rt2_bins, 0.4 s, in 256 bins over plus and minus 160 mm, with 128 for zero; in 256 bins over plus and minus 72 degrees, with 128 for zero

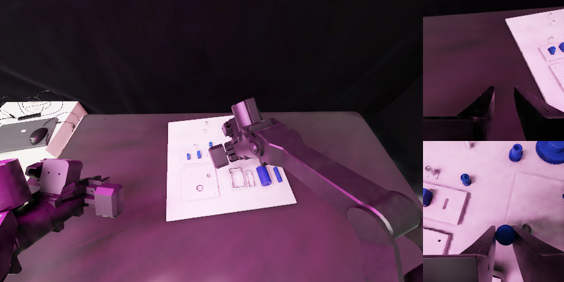R 510 -59 67, 51 19 -84, 36 -93 0, 13. L 369 273 161, 76 -11 -64, -15 -99 0, 20. Camera 185 7 548, 60 1 -80, -1 -100 -3

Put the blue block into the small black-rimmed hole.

0 77 188 128 126 133 146 255 128 128 128 128 128 128 192
